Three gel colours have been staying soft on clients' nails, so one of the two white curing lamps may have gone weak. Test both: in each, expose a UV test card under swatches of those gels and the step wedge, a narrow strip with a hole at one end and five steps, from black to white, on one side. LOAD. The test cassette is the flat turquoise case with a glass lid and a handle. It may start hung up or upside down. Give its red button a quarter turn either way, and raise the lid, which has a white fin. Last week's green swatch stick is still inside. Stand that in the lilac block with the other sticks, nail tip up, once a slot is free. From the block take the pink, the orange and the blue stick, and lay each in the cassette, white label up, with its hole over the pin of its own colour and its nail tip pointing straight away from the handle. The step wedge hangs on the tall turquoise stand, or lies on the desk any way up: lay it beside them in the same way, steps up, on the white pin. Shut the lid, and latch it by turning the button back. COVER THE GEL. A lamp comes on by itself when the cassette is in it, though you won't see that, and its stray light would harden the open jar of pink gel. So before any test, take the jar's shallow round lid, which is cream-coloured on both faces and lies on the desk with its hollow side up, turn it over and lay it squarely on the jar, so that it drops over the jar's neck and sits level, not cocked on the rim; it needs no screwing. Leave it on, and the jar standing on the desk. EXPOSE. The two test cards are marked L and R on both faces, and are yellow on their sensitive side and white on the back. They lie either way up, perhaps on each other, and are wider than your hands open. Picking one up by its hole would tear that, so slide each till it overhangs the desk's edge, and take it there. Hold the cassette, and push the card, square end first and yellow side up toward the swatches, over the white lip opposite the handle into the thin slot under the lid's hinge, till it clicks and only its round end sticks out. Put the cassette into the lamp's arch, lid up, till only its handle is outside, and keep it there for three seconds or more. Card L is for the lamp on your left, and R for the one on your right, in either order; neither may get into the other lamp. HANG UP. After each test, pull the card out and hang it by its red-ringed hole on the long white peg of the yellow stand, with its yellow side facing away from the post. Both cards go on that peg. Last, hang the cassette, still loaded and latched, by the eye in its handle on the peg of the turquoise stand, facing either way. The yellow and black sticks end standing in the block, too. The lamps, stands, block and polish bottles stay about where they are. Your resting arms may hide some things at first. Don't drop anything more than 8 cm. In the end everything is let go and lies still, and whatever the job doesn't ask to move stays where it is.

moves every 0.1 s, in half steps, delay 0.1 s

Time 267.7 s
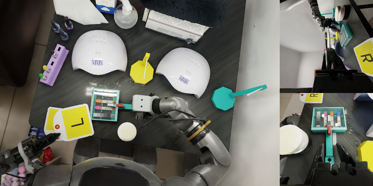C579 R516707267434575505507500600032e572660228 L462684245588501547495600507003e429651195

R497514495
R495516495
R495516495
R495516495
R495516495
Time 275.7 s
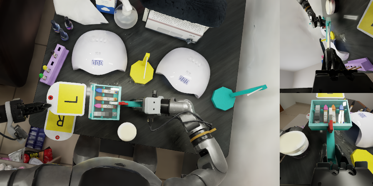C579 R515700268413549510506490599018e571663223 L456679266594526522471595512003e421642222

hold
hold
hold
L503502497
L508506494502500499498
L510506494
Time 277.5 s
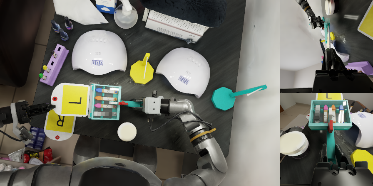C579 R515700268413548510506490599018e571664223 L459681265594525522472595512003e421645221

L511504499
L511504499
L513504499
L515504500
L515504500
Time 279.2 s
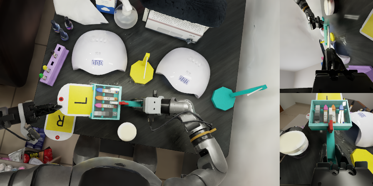C579 R515700268413548510506490599018e571664223 L463683265594525523472595513003e421647220

hold
hold
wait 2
R494500500 L502502501
R490498499 L506502502
R485496500 L510502501
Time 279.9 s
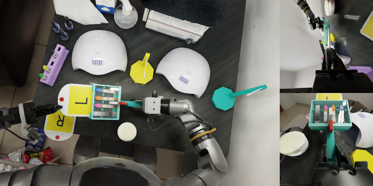C579 R515700268413548510506490599018e571664223 L463683265594524523472595513003e421647220

R484494500 L512502501
R481494501 L514500502
R479492500 L514500502
R479492500 L515498500
R480492498 L514498502
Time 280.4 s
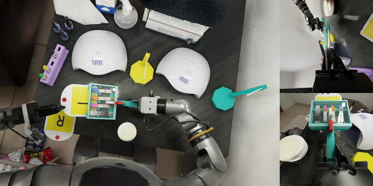C579 R512700268413549510507490599018e571664223 L465684265594526522471595513003e422648220

R481492501 L514498502
R483492501 L514498502
R487496501 L510496501
R489496501 L510496503
R489496501 L510496503
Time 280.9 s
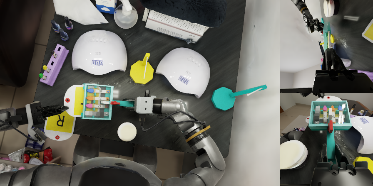C579 R508699268413548510506490599018e570664224 L467685264594526522471595512003e422649219

R489496501 L510496503
R492498500 L512496501
R496498501 L514496502
L512496503
R498498501 L508496502
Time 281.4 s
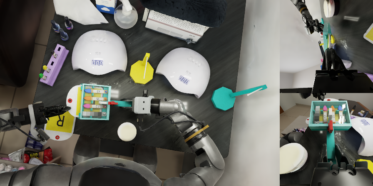C579 R507698268413548510506490599018e570664224 L469685264594526522471595512003e422650219

R496498501 L508496502
R493498502 L508496502
R493498502 L508496502
R493498502 L508494502
R491496502 L510494503
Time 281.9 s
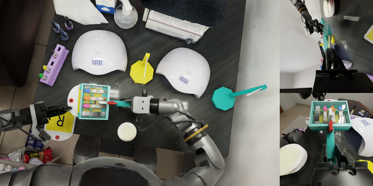C579 R506698268413548510506490599018e570664225 L470686264594526522471595512003e422650219

R489496501 L510494501
R490496499 L510494501
R490496499 L513494499
R487494501 L515492500
R488494499 L515490500
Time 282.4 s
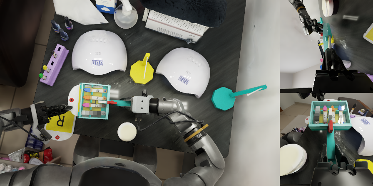C579 R506698269414550511507491599018e570664225 L470687265593528523469594512003e422650219

R486492498 L513488499502502494498
R486492498 L513486497502504494498
R486492498 L511486497502504494498
R486492498 L511486497502504494498
R486492498 L511486497502502492498
R486492498503496505490 L511486497502502492498
R486492498 L511486497500504492498
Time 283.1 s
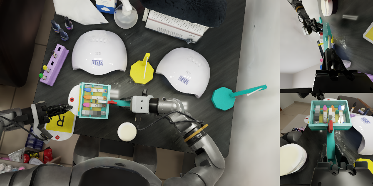C579 R506699269415551511507491599018e570664225 L470687265593528524468594512003e422651219

R486490498 L513486499500504494498
R486490498 L511488497500504494498
R488492499 L509488496500502494498
R496496499 L506490500
L506490502
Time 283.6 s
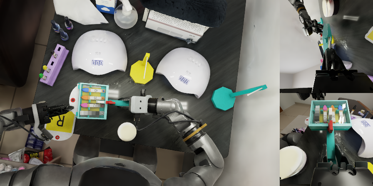C579 R505698269414549510506490599018e569664225 L471687265594527523469594513003e422651219

L506492502
L504492501
L504494499
L504494501
L504494501
L502494499
L502494499
L504494499
L504494501
L504494501
L502494501
L506494500
L508496500
L513496499
R496498499 L513496499
